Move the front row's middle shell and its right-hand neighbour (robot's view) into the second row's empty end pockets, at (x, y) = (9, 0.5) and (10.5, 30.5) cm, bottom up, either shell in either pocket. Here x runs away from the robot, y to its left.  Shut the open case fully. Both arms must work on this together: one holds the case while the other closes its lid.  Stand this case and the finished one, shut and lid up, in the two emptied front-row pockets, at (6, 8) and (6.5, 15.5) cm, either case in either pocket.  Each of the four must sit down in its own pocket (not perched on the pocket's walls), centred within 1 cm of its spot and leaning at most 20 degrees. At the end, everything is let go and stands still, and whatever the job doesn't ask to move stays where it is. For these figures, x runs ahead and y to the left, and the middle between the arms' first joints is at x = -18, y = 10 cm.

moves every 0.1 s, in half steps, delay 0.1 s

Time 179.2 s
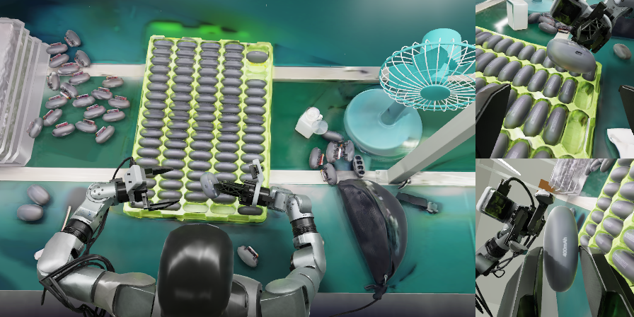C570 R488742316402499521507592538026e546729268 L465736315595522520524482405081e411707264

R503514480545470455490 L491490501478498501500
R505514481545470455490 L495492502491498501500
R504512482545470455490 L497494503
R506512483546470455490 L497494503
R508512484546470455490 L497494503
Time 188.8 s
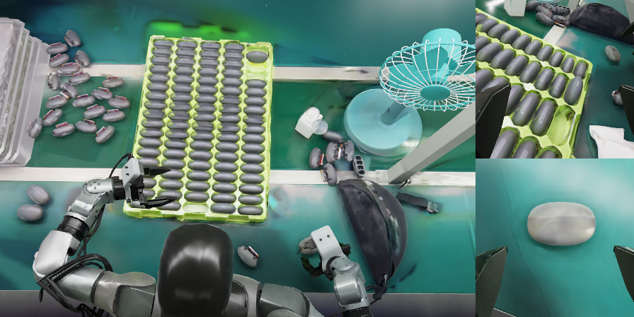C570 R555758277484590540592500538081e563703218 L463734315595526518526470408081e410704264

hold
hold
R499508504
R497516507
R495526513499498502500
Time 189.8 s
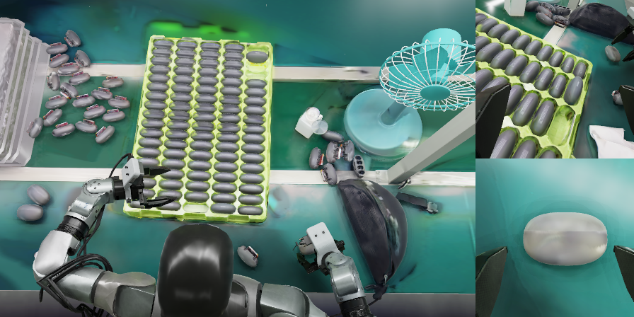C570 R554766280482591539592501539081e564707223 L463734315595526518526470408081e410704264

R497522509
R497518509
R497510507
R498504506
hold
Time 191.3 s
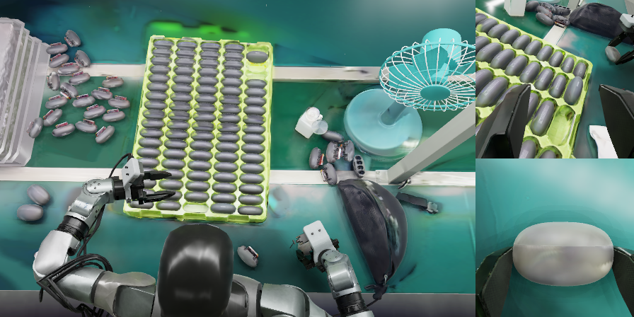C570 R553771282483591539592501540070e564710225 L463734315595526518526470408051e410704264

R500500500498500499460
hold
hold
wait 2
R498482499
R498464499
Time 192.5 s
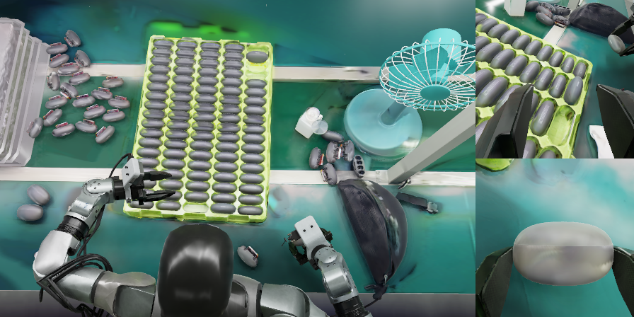C570 R544758288479582553588492547070e564710224 L463734315595526518526470408047e410704264

R412454565561472497490 L544500503494500500500
R407462566562472500490 L571500503491502501500
R406468563562472500490 L587504500489502502500
R405476561560472499490 L594506501486502503500
R406480557558472498490 L594508499486502503500
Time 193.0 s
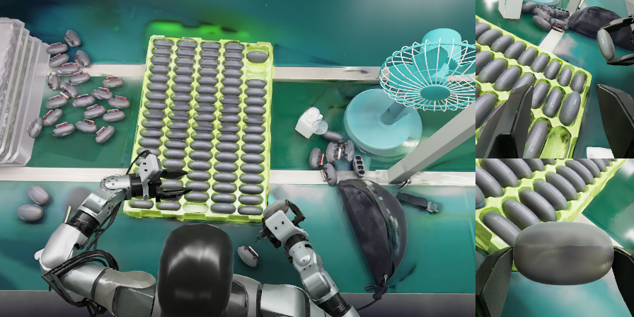C570 R528749302468554578579470554070e562717226 L473734316595527518526468409047e412706267

R406482552556472498490 L592508500486500503500
R409484549554472499490 L592508498486500503500
R427490537543478499490 L577506499488502504500
R441492527534482500490 L565504498488502504500
R464496510520488499490 L534504500492500504500e523520517
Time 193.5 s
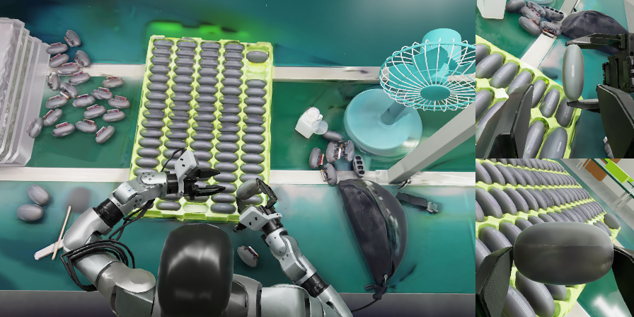C570 R509745316452518586568445549070e556728238 L495734317594530515527460412047e420713277

R480496503511494500490 L515502499e513516505
R490494498 L504498501
R492492499 L504494501
R492492499 L506496500
R492492499 L507496498
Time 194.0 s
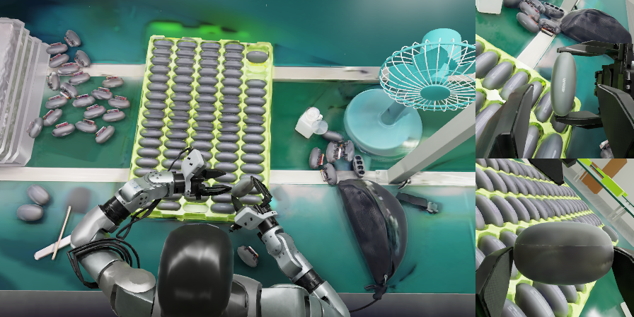C570 R506745317450514585566442548070e555729240 L498735317594532514528457414047e422715279

R492494499 L504498500
R494494500
R496496499 L502496501
hold
hold
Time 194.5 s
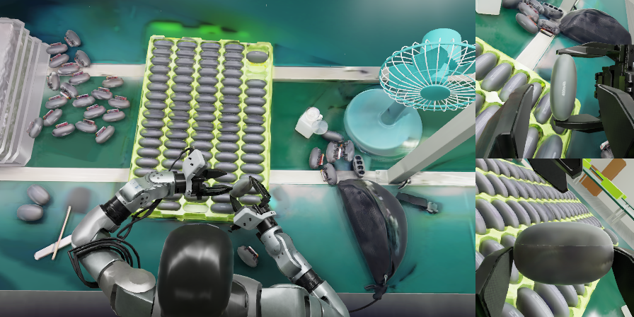C570 R505745317449513585566442548070e555729240 L498735317594532514527457414047e422715279

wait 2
L507506498501502498500
L514512497500504496500
L520522497500506496500
L521532495499506497500
L519530494
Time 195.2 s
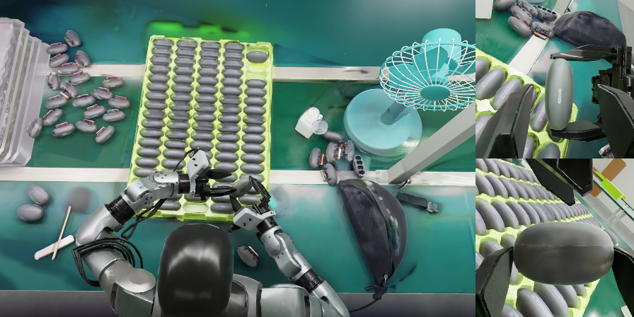C570 R505745317449513585566442548070e555729240 L502736316595529511523457413047e425717280

L517528496
L512524496
L509522499
L504516500
L500510500
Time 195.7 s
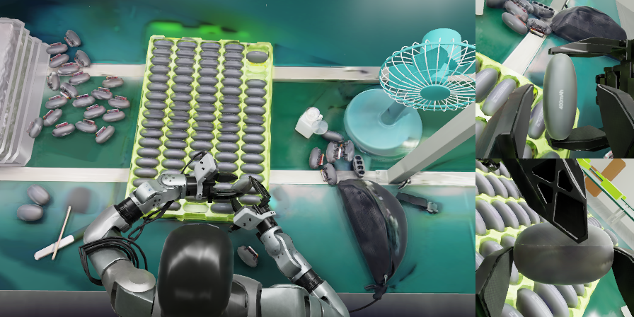C570 R505744317449512585566442548070e555729240 L505740316596528510521457412047e427720281

L498508499
L498508499
L498508499
L498508499
L498506499
hold
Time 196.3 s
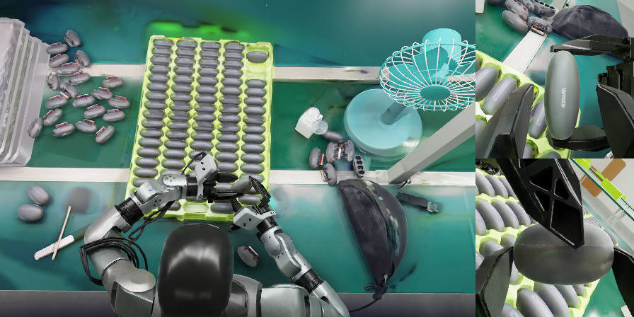C570 R505745317449513585566442548070e555729240 L505741316595528510522457412047e428720281

hold
L500500500500500500460
L500500500500500500460
L500500500500500500469
L501498496498502499475
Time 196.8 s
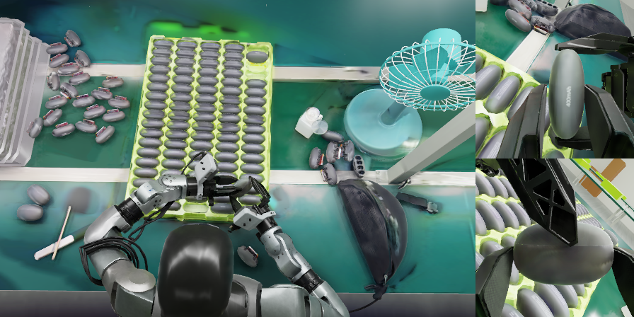C570 R505744317449512585566442548070e555729240 L505741316595529511523457412026e427720281

L501498496498502499475
L501498496500500500475
hold
hold
hold
hold
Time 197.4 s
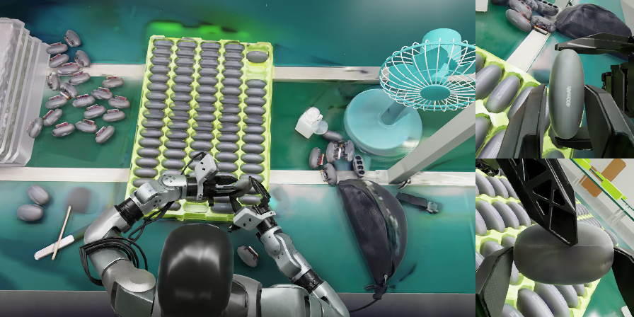C570 R505744317449512585566442548070e555729240 L505741316595529511523458412026e427720281

R502500501498500499514
R501500503498500499513
R501500503500500500510
L498500506
L500500506
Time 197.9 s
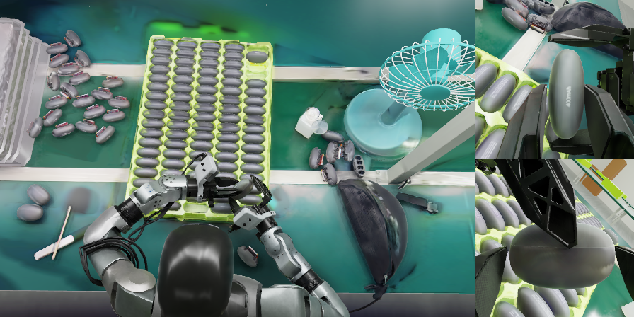C570 R505745317449513585565442548081e555729240 L505741315595529510522457412026e427720280

L500500504
L499502504
R514498480 L499502504
R524494460
R543488437494498504500
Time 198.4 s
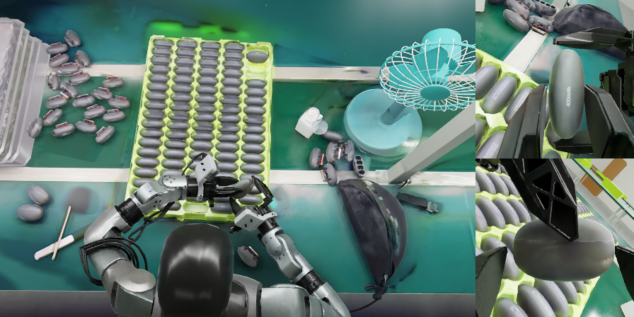C570 R507745315449514585565441548081e556727238 L505741315595529511523457413026e427720280

R552480430489496507500
R561480439472492513500
R562478455458490521500
R564482466450490524500 L487504495505508510490
R564482471449490524500 L471508491509512521490
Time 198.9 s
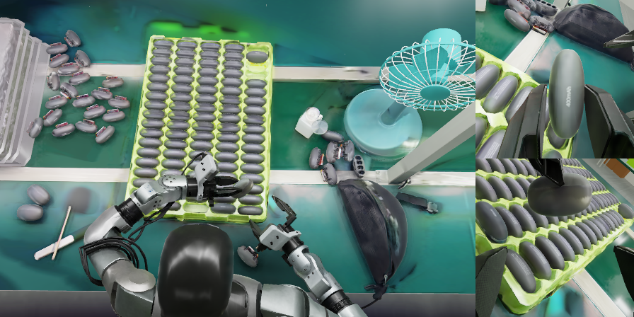C570 R520744301444529578565457563081e565711228 L505741316595529510523457412026e427719281

R556486480458494521500 L452518486516520538490
R548488486467496515500e507456498 L443520476519526546490
R529490496483500511500 L435524474521530553490
R517496500492502504500 L431528472521530553490
R510502502 L431528474522530555490
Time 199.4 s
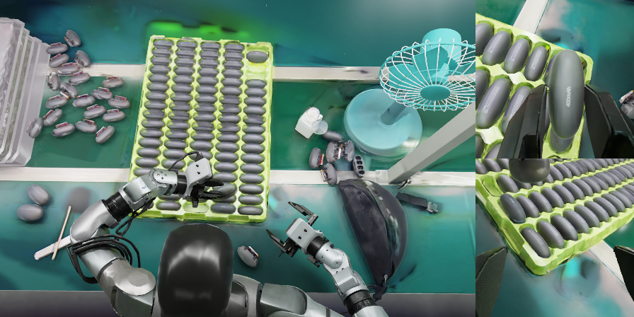C570 R529742297436540565565483574081e568699228 L493744313583555501517476404026e423711282

R509504499 L430528476522528555490
R507504498 L429530478523528553490
R507504498 L429534480521526553490
R504504500 L447540487516520538490
R504502500 L467546492510512525490
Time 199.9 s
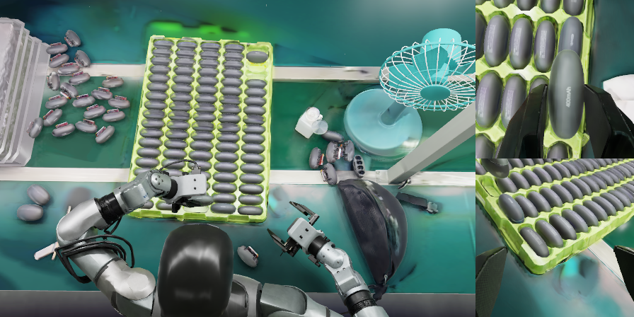C570 R529742297436540565565484574081e568699227 L479749308556582498501496400026e420702281

L481534499504504512490e500518496
L491516501502502505490e499514497
L496502505
L497496507
L498498506
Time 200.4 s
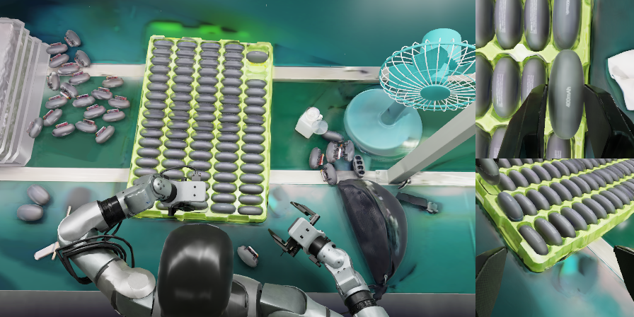C570 R530742297436541566566484574081e568699227 L476755307550587497497498400026e420704281

L499498504
hold
hold
hold
L498506499
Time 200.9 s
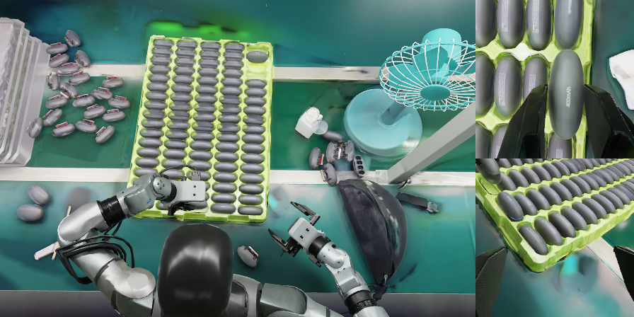C570 R530742297436541565566484574081e568698227 L476754307550587498497499400026e420704281

L498512499
L498520499501500498490
L498526499
L498530499
L499528502
L497524501
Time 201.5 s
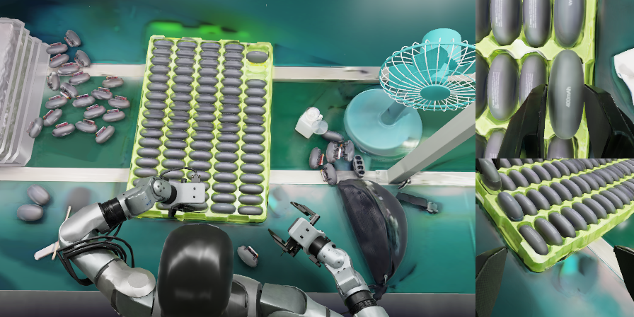C570 R530742297436541565566484574081e568698227 L476759307550586498497500400026e420706280

L498522499
L498518499
L501514498
L498510499
L499510497
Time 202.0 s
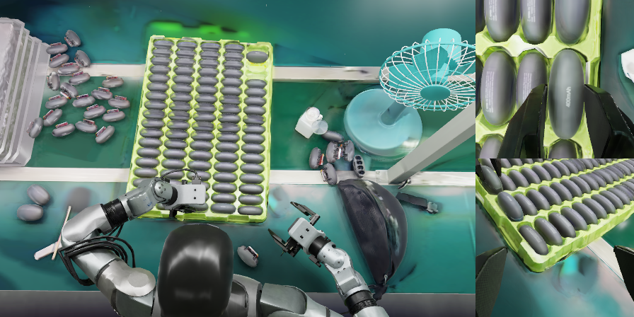C570 R530742297436541565566484574081e568698227 L476762307550586498497500400026e420708280

L498508499
L498506499
L499506497
L499504497
L499504497
L499506497
L499504497
hold
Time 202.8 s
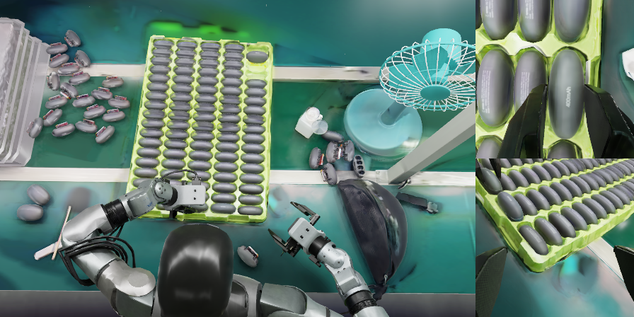C570 R530742297436541565566484574081e568698227 L475763307550586498497500400026e420708280

hold
hold
L500498500501502498514
L500500500501502498513
L499500502501500498510
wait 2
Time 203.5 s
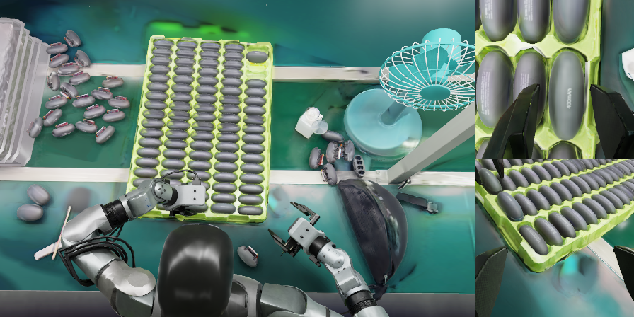C570 R530742297436541565566484574081e568698227 L476763307551586498496500400037e420708280

hold
L500494500
L502488501
L503468499
L505450498
L484430496499496487500
L463422495499488474500
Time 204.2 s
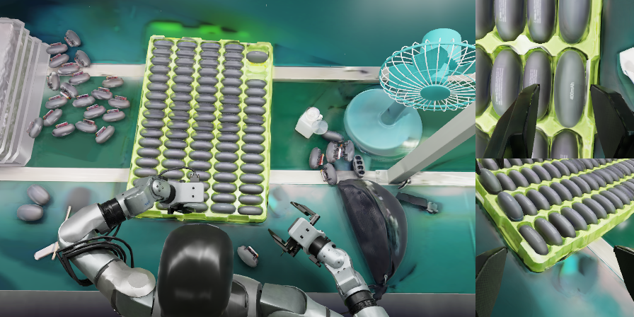C570 R530742297436541565566484574081e568698227 L474757308551586500498501400037e418705278

L450428496501482462500
L455440496502484454500
L465452502505486459500
L473460509506488468500
L491472507505494481500
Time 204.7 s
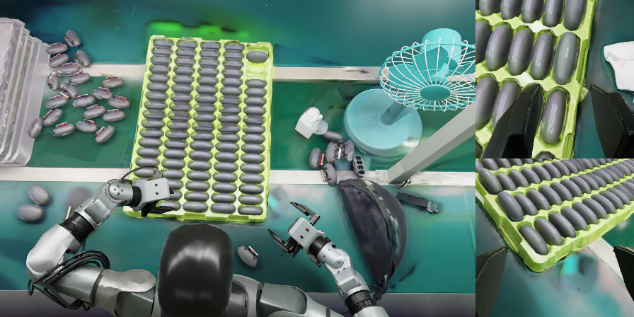C570 R530742297436541565566484574081e568698227 L462747307567574507511499401037e410697265

L498486506502498490500
L503492503
L501496503
L502496501
hold
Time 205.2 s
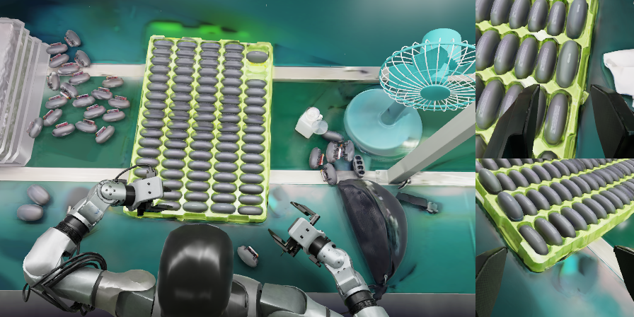C570 R530742297436541565566484574081e568698227 L461744307573568509513500401037e410695263

hold
hold
hold
hold
hold
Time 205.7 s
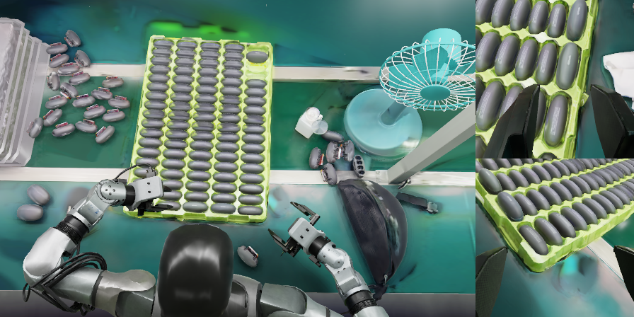C570 R530742297436541565566484574081e568698227 L461744308573568509513499401037e410695263

hold
hold
hold
hold
hold
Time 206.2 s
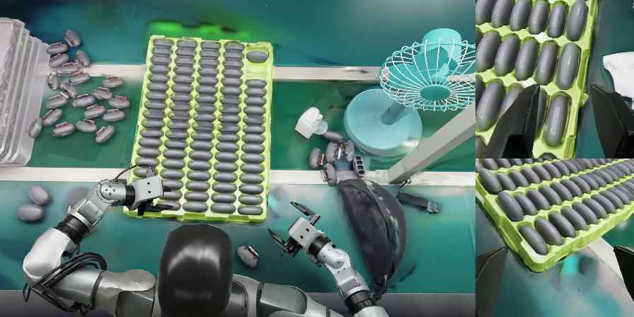C570 R530742297436541565566484574081e568698227 L461744308573568509513499401037e410695263

hold
hold
hold
hold
hold
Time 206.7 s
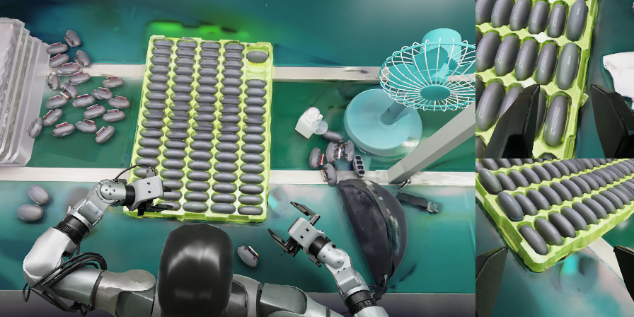C570 R530742297436541565566484574081e568698227 L461744308573568509513499401037e410695263

done
